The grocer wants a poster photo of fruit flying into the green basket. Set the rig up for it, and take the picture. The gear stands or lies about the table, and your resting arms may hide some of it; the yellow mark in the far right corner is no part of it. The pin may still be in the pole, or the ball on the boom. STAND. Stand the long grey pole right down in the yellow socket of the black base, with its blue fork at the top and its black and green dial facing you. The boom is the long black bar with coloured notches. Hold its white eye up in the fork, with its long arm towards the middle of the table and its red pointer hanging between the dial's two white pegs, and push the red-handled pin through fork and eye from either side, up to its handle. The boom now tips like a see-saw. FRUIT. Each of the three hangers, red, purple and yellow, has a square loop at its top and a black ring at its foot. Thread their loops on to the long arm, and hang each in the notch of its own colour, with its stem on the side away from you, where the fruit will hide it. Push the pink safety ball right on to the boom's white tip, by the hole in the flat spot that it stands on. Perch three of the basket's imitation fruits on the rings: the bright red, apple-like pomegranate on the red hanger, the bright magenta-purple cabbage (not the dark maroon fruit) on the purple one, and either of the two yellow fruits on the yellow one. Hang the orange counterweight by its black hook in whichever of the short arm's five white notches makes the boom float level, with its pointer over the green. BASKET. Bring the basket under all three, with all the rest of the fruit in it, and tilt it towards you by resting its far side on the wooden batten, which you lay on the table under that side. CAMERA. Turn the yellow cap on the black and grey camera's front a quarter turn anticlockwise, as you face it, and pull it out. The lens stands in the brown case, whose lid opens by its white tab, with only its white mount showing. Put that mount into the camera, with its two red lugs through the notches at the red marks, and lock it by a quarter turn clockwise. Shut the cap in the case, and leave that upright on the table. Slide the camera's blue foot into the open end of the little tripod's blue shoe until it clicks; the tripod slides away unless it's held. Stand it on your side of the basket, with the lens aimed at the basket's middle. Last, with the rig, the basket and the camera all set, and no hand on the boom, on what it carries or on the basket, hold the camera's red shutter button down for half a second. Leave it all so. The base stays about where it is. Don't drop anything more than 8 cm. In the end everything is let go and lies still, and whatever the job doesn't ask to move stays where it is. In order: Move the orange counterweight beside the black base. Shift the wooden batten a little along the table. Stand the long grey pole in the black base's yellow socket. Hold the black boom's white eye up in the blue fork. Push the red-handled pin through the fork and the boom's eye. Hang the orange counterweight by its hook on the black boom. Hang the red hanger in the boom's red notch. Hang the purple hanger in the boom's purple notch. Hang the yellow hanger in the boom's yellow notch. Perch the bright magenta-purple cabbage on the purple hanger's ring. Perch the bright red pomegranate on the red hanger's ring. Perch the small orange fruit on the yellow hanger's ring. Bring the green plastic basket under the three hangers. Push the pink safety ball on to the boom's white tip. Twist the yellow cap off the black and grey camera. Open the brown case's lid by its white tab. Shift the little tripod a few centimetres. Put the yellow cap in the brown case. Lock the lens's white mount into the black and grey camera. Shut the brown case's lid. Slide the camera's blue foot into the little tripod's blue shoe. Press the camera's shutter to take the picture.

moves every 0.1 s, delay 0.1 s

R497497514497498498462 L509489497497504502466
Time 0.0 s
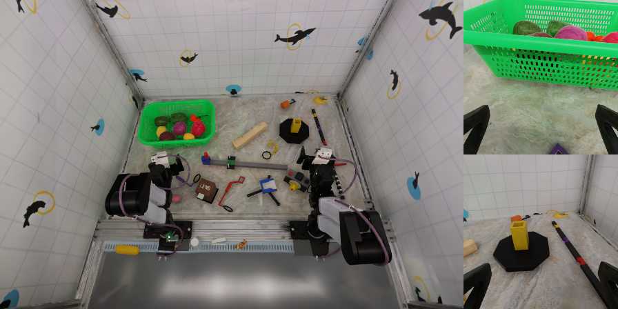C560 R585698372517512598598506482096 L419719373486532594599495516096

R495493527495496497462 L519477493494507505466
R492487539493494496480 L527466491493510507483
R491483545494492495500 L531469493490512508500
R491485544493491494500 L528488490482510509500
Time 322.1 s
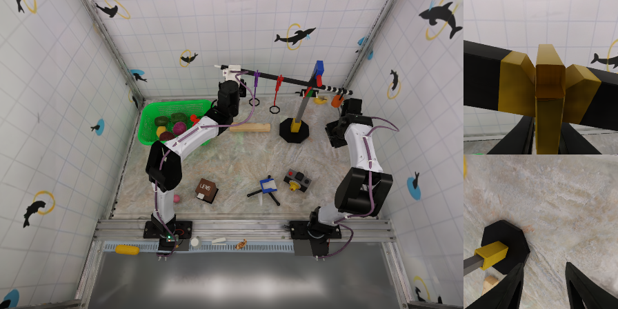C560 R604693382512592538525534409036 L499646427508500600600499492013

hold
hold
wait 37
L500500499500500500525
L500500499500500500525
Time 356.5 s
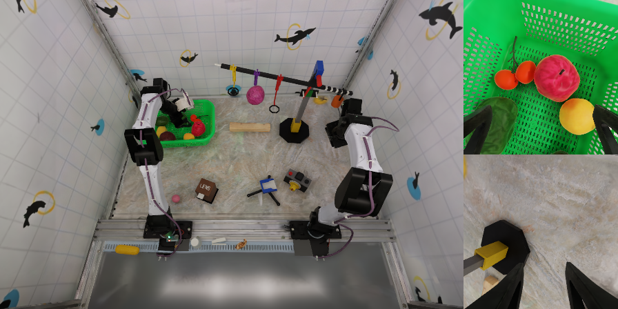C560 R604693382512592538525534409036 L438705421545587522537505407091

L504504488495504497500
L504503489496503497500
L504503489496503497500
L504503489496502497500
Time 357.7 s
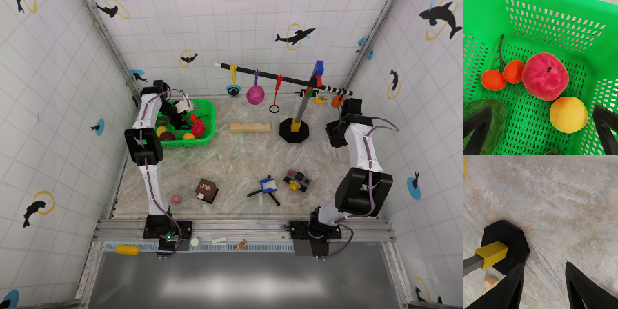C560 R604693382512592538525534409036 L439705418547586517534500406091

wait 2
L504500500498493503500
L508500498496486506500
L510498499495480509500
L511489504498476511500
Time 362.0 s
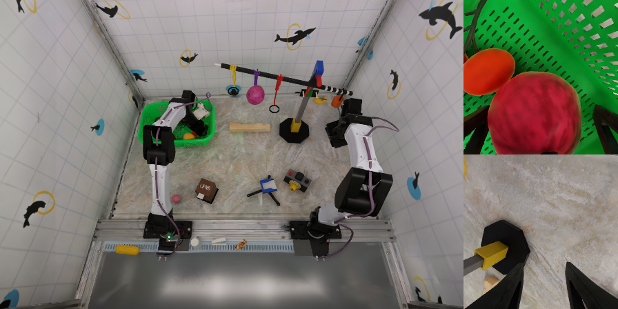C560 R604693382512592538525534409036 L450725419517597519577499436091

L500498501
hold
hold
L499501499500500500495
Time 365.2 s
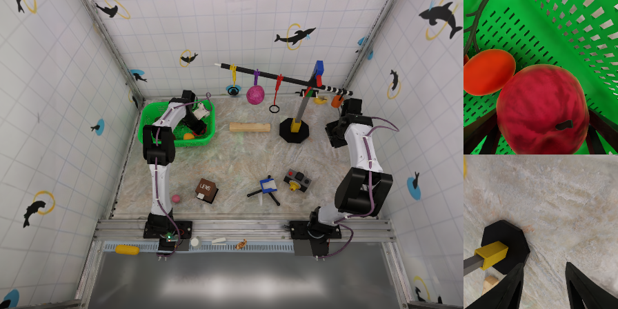C560 R604693382512592538525534409036 L450725419517597519577499436068

L500499503
L500499503
L501499502
hold
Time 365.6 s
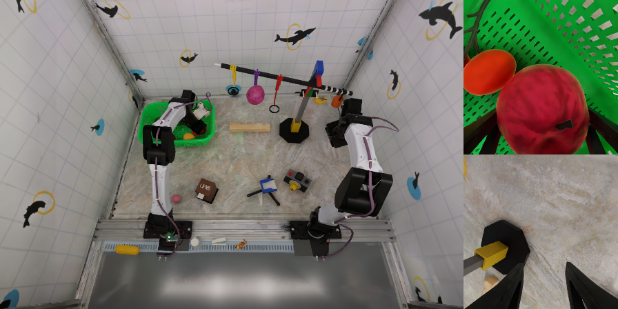C560 R604693382512592538525534409036 L450725419517597519577499436068

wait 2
L496487499
L493474497501500500500
L492461494
L492451491502501499500
L495443488506500499500
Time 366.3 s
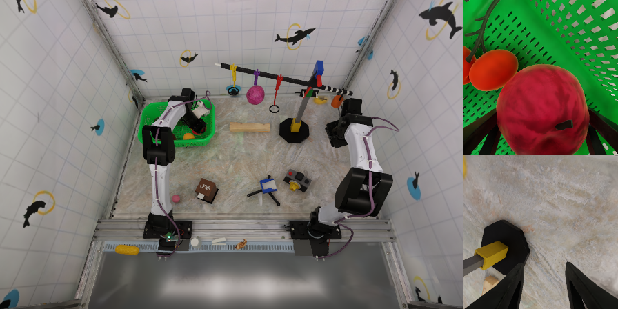C560 R604693382512592538525534409036 L449720418517597518577498436068

L499438486509500498500
L508440484514500497500
L515449481516499496500
L526459479519497495500
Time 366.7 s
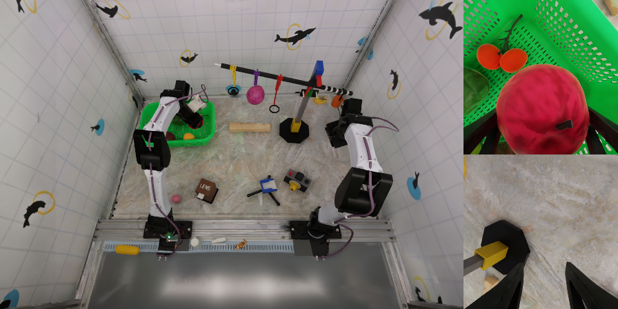C560 R604693382512592538525534409036 L449703413518594528577504436068

L539461486525496493500
L544462490526494493500
L542461496527493492500
L536462501526491492500
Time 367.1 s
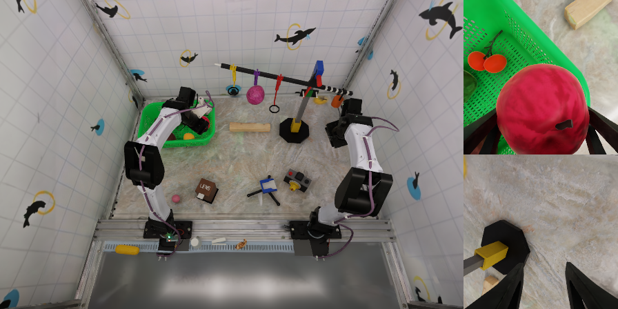C560 R604693382512592538525534409036 L462696403523587543577510437068

L534466501524489492500
L535467500522489492500
L537466499522488491500
L525471502518490492500
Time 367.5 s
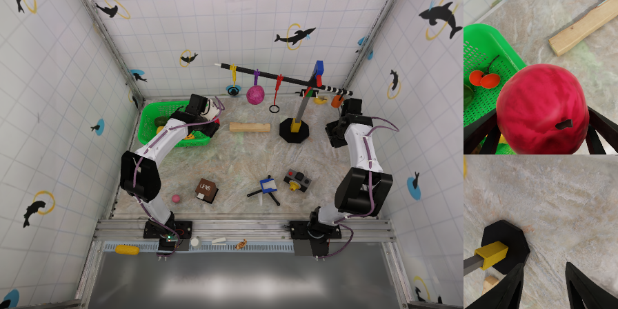C560 R604693382512592538525534409036 L472691400524579556580516442068

L524470502518489492500
L526469502519488491500
L532467498521488490500
L527470498518491491500
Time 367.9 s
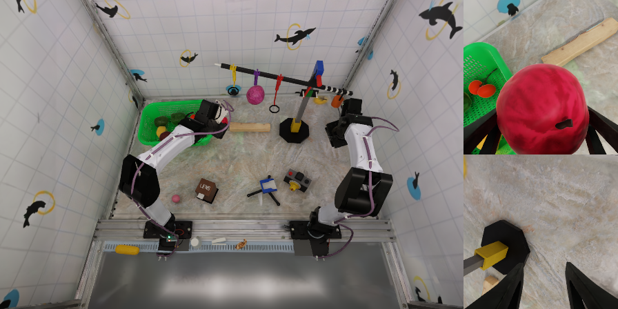C560 R604693382512592538525534409036 L482687397524572566584519449068

L526468500518490490500
L526466501519488489500
L531465499521487488500
L526471499517490489500
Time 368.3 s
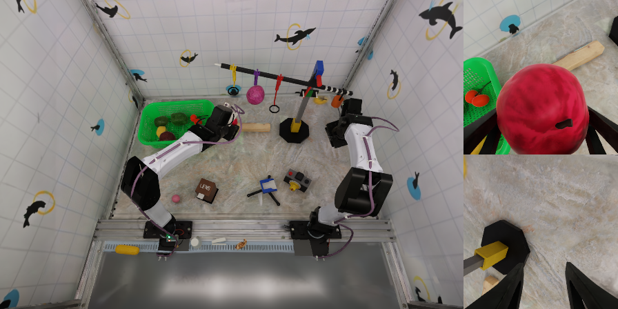C560 R604693382512592538525534409036 L494682393524561576587521455068

L525473500517489488500
L525474502518488488500
L532473500519487487500
L541477496520488487500
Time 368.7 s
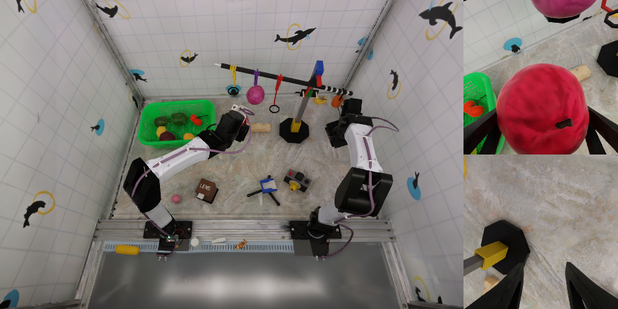C560 R604693382512592538525534409036 L504675390524548584591520463068

L542479497520487486500
L536475500520487485500
L535468502521486483500
L536464503523486481500
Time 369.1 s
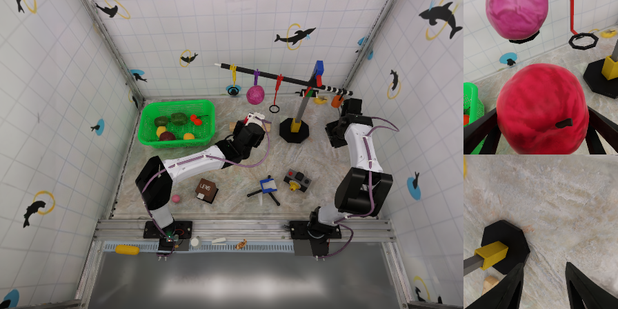C560 R604693382512592538525534409036 L516676387522537590593521469068

L531467503521487481500
L532470506519488481500
L532469510519488482500
L527470511516489484500
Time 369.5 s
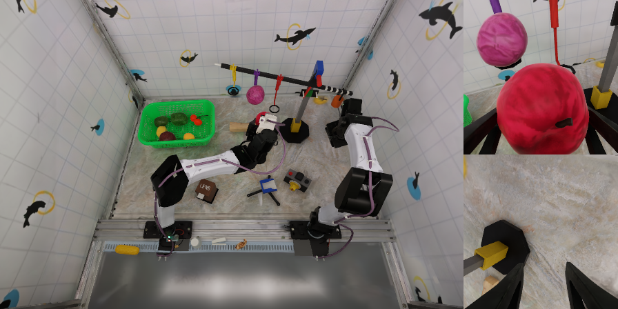C560 R604693382512592538525534409036 L529671387519519596597513479068

L523473516514491486500
L520477523513493487500
L516482532511494489500
L512491535508496492500
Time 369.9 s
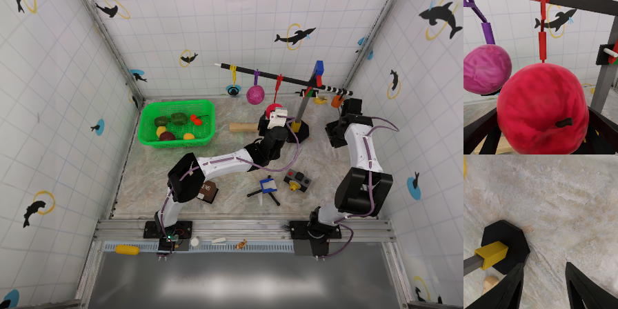C560 R604693382512592538525534409036 L539665392515506599599504485068

L503500538505496495500
L500503537504497496500
L500503526503499497500
L504506520502501498500
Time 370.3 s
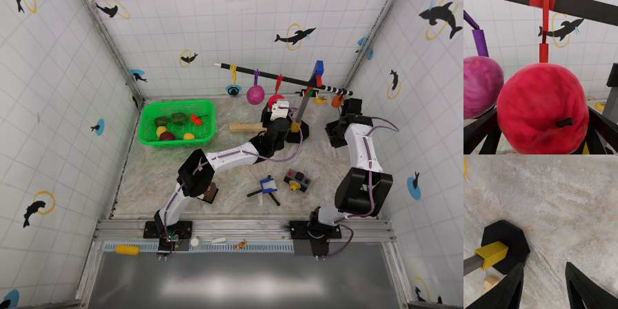C560 R604693382512592538525534409036 L540665404510501599599501490068

L506507516502501498500
L507507516502501498500
L504510516
L502511516
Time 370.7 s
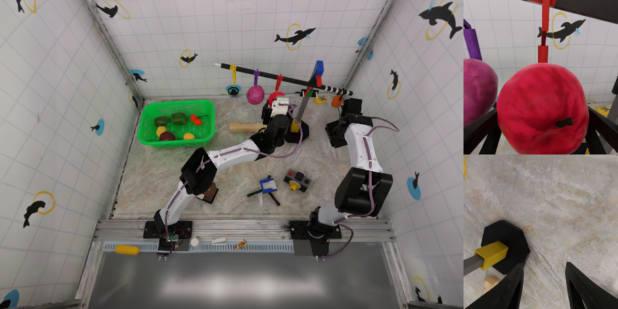C560 R604693382512592538525534409036 L541665406511501599599499489068

L502510515
L503509513
L503509512
L503510512
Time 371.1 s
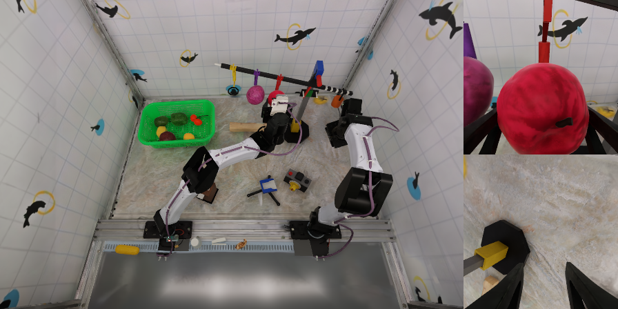C560 R604693382512592538525534409036 L541666409511501599599499489068

L502509512
L502509511
L501508509
L501508507
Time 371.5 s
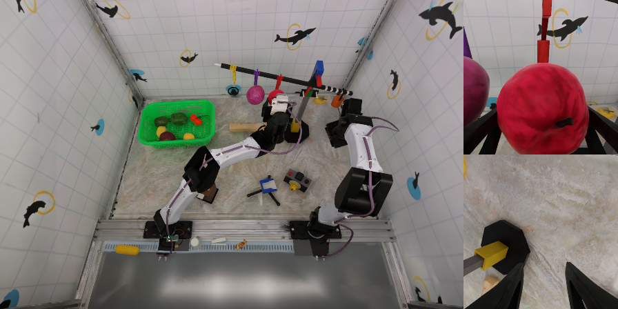C560 R604693382512592538525534409036 L542667411511500599599499489068

L501508506
L501508506
L501508506
L501507506
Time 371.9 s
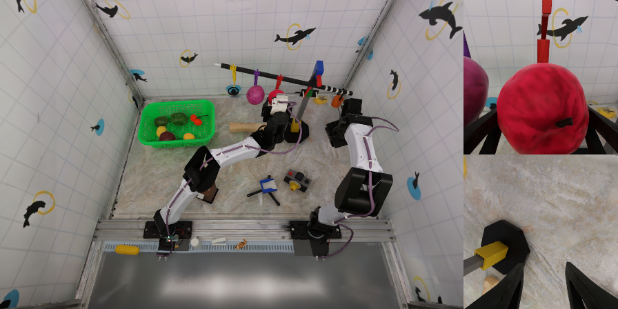C560 R604693382512592538525534409036 L542668411511501599599499489068

L501503504
L500496501
L500492500502500498500
L500492499502500498500
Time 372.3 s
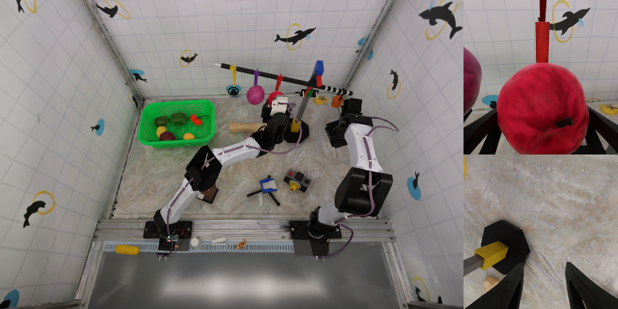C560 R604693382512592538525534409036 L542671413511501599599500489068

L500494499
L500497499
hold
hold
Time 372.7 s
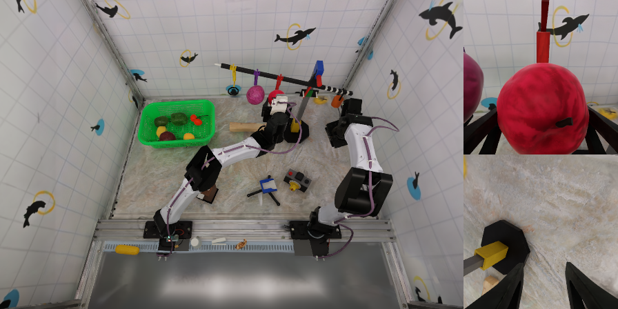C560 R604693382512592538525534409036 L542669413511499599599499489068

hold
L499502501
L498505502
L498508503
L499511504
L499514505
L500518505
L501520504
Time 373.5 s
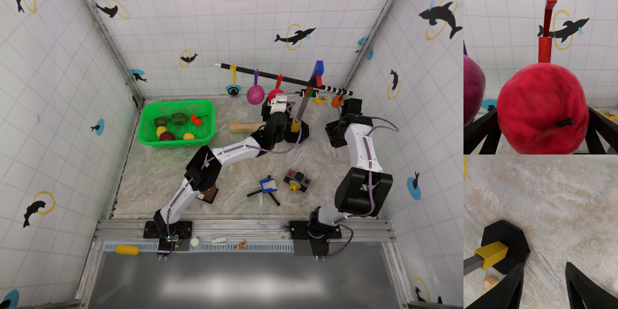C560 R604693382512592538525534409036 L542668413511498599599497489068

L502523503498500503500
L501521502498501503500
L501520502498501503500
L501519501498500503500
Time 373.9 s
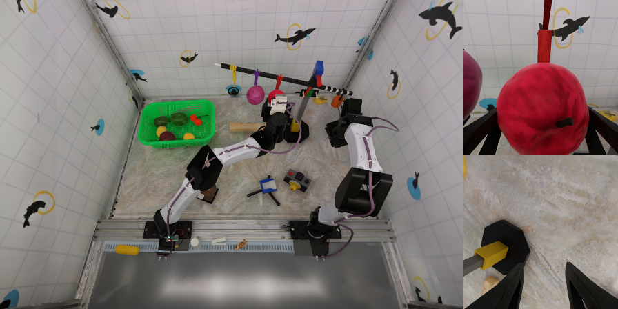C560 R604693382512592538525534409036 L542670414511498599599497489068

L500519501498500503500
L500520502498500503500
L500520501498500503500
L500521502498500504500
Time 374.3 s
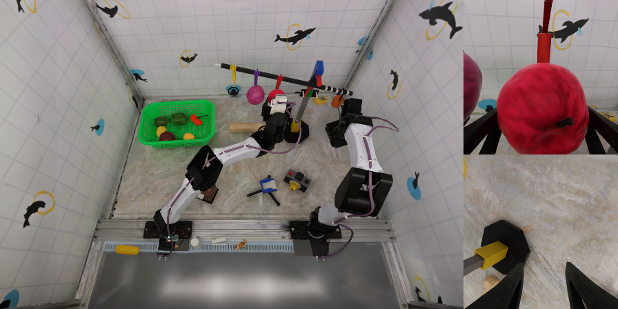C560 R604693382512592538525534409036 L542669414511497599599496489068

L500520502497500504500
L500514501498500503500
L499506501
hold
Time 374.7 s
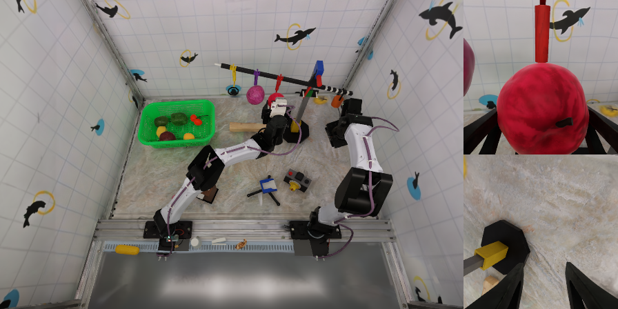C560 R604693382512592538525534409036 L542675414511499599599499489068

hold
hold
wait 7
L500499497
L501499494
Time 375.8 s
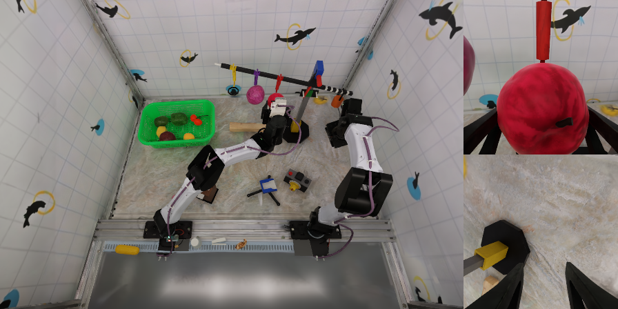C560 R604693382512592538525534409036 L542675414511499599599499489068

L501500493
L501499492
L501495492
L501492493502500497500
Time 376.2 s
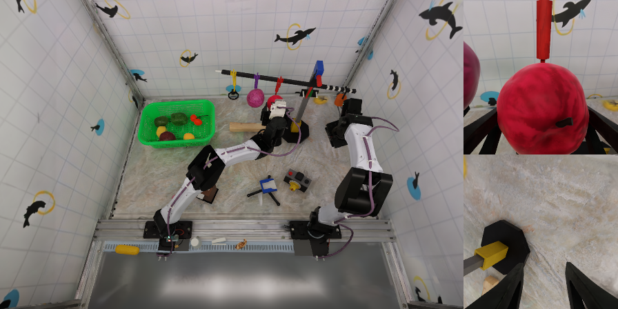C560 R604693382512592538525534409036 L542678414511501599599502489068

L501489494502500497500
L501487494502500496500
L501487494502500497500
L501487494502500497500
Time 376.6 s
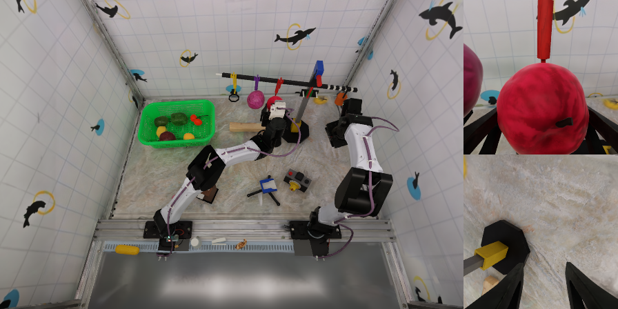C560 R604693382512592538525534409036 L542679414511501599599502489068

L501488494502500497500
L501488495502500497500
L500489495
L499490496
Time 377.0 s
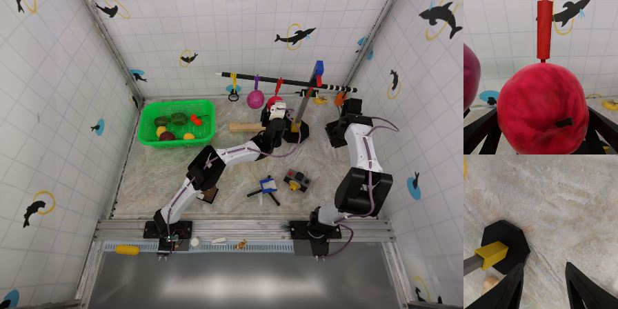C560 R604693382512592538525534409036 L542678413512500599599501488068

L498490498
L498491499
L498493500
L499496500
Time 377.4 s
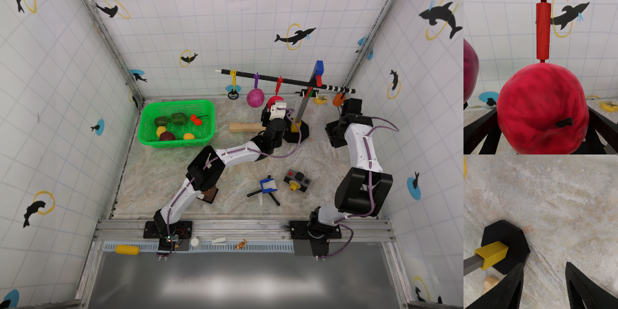C560 R604693382512592538525534409036 L542677412512500599599500488068

L499498501
hold
hold
hold
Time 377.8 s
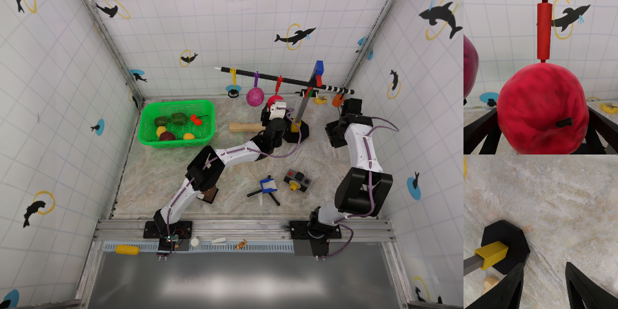C560 R604693382512592538525534409036 L542676412511499599599499489068

hold
hold
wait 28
L501501500499500501520
L501501500499500501520
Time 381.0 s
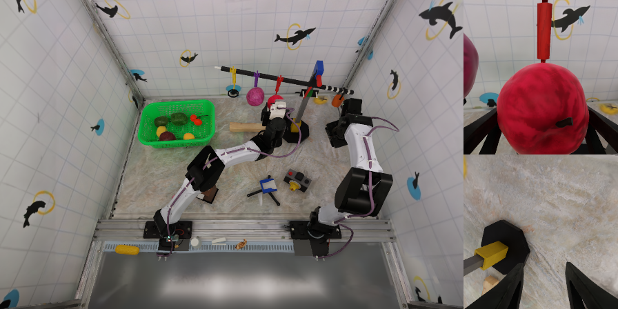C560 R604693382512592538525534409036 L542676412511499599599499489071

L500501500499500501512
L500503500
L500503500
L500502500
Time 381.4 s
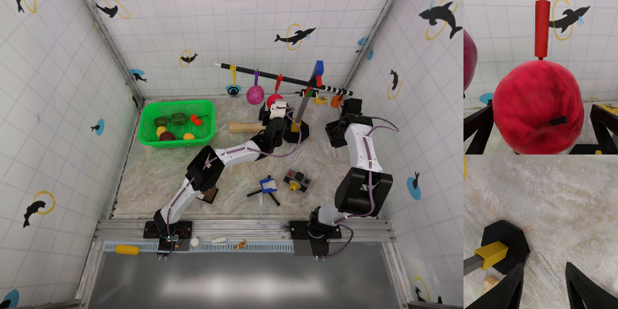C560 R604693382512592538525534409036 L542675412511499599599499489087

hold
hold
L500500499
L500500498
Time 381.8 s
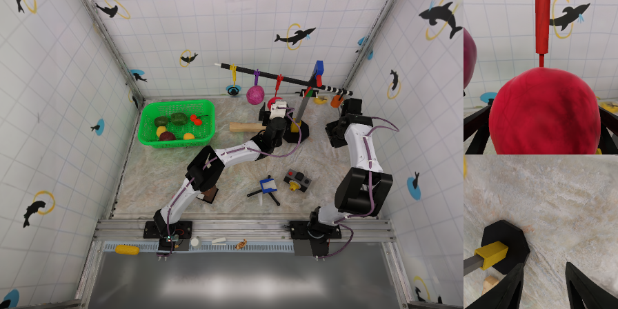C560 R604693382512592538525534409036 L542676412511500599599500489087

L499500495
L499500492
L498500485
L497501479
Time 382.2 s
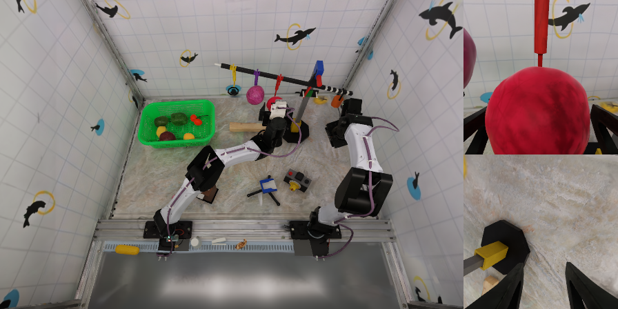C560 R604693382512592538525534409036 L542676412511500599599500489087

L497499471
L496496466502500497500
L491496464501498496500
L487497463500497495500
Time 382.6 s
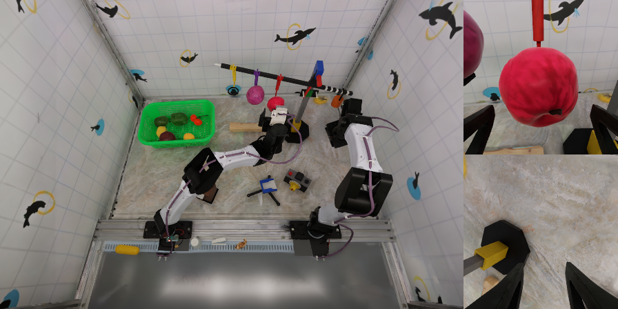C560 R604693382512592538525534409036 L542678404513502599599503487087

L474501473496494496500
L462506483493492496500
L452511495489491498500
L449516502486491500500
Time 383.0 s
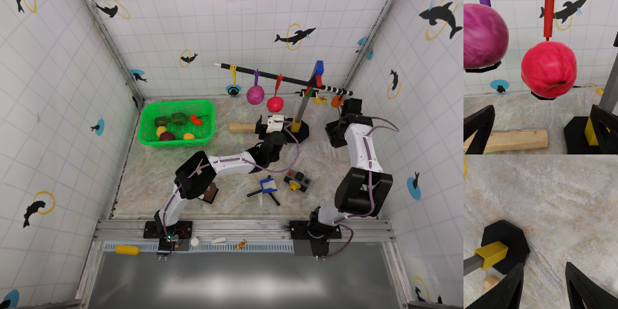C560 R604693382512592538525534409036 L536677395511506599599500489087

L448521508484491502500
L446524512483492503500
L448527511482493503500
L450528508481495503500
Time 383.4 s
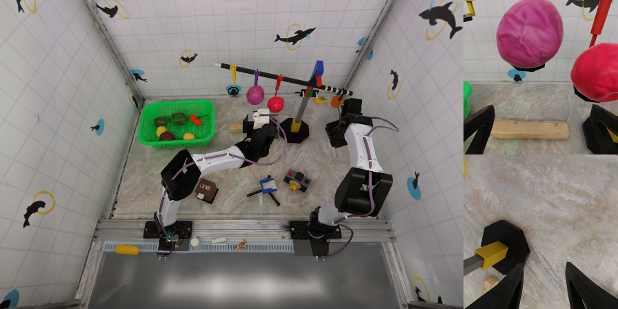C560 R604693382512592538525534409036 L522676398502518598600498498087

L463526504485497503500
L462524503485498502500
L460523504484498500500
L454522506483497499500
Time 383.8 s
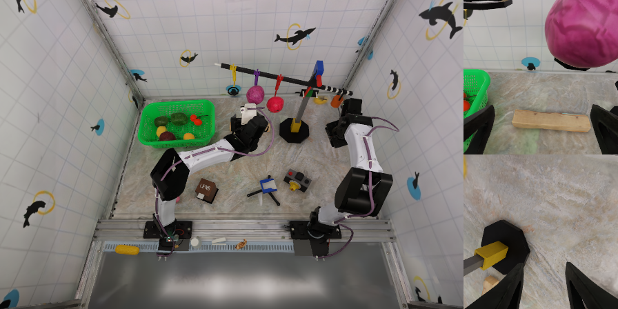C560 R604693382512592538525534409036 L510678400498530595600499502087

L463518505486497499500
L464518504487496497500
L465519504486497496500
L462518506486496495500
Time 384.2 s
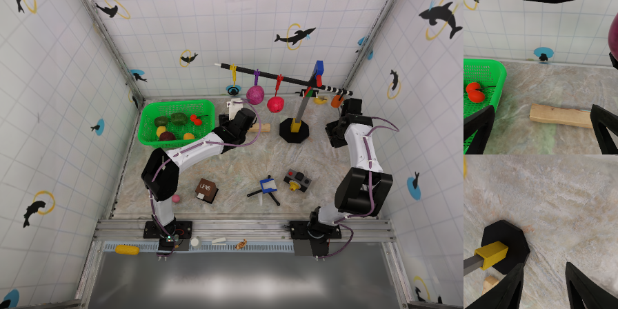C560 R604693382512592538525534409036 L498679404495541591600496507087

L455515511486494492500
L455513513487494490500
L462511512488495490500
L465512513489496489500
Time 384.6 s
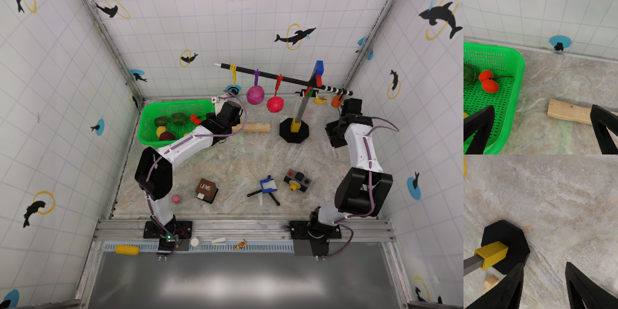C560 R604693382512592538525534409036 L484683408492553585599492515087

L468512515489496488500
L467514516489496487500
L467518517488496487500
L469526518487496488500
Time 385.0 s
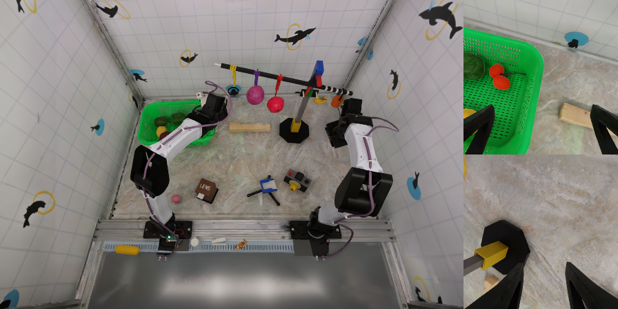C560 R604693382512592538525534409036 L471684413493561579596483522087

L471534518485497489500
L482535513487498492500
L483545511485499492500
L482551509483500492500
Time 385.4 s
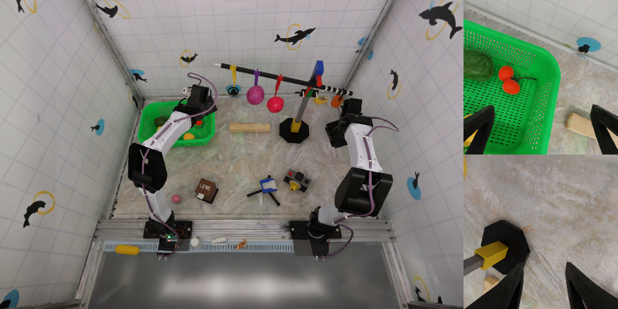C560 R604693382512592538525534409036 L461685419496568574592474528087

L478551512483500491500
L479545510485499493500
L484543506486500494500
L491539503487501494500
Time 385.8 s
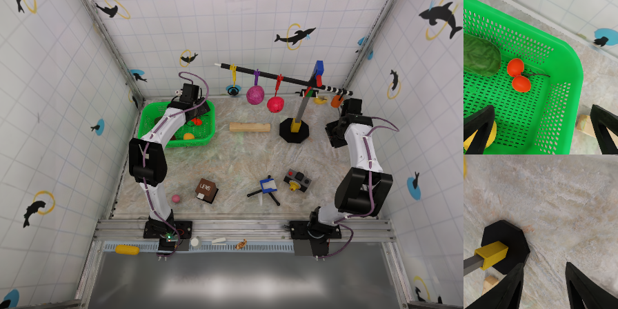C560 R604693382512592538525534409036 L453694422500576565590471534087

L492538503487502494500
L491537503488501495500
L490536502489500496500
L493533501490501497500
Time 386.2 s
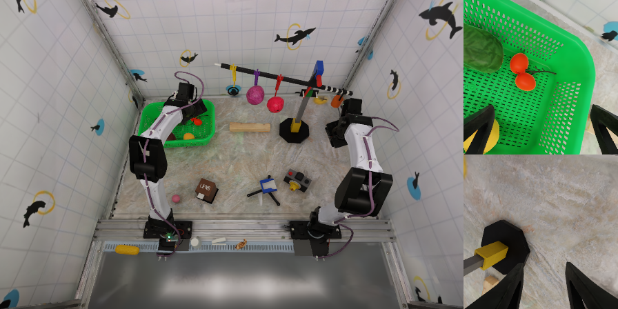C560 R604693382512592538525534409036 L450698423504580560588469535087

L496531500491501498500
L495530501491501498500
L494531500491501498500
L493532500491501498500
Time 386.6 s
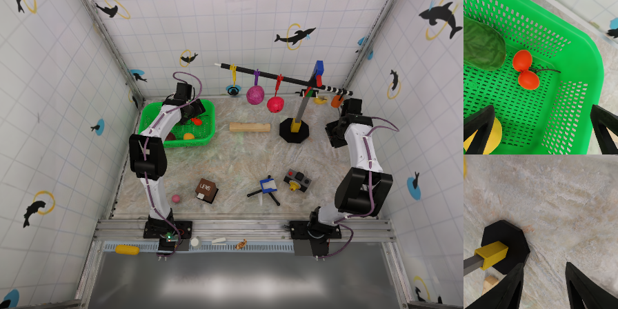C560 R604693382512592538525534409036 L449700423506582557587468537087

L494531500491501499500
L496529500492501499500
L498526500493502500500
L498525499494502500500
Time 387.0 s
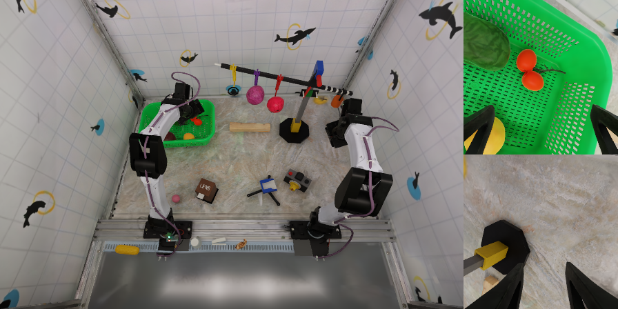C560 R604693382512592538525534409036 L447702424507583555587468538087

L498524499494501500500
L497524499494501500500
L498521499495501501500
L498514499497501501500
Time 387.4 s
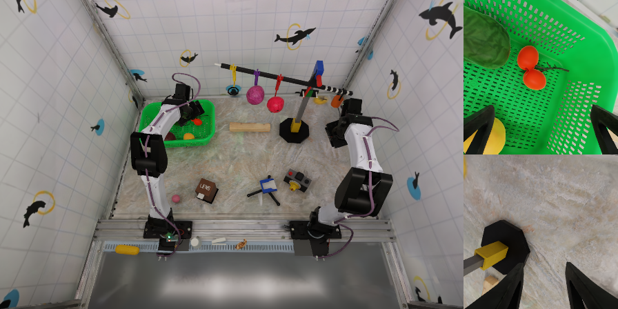C560 R604693382512592538525534409036 L447707424508586551587469539087

L500505499
hold
hold
hold
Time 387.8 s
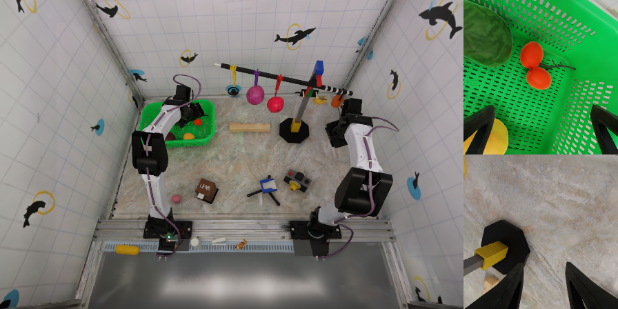C560 R604693382512592538525534409036 L447708424507586550587470539087

hold
hold
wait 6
L500498501
L501497501
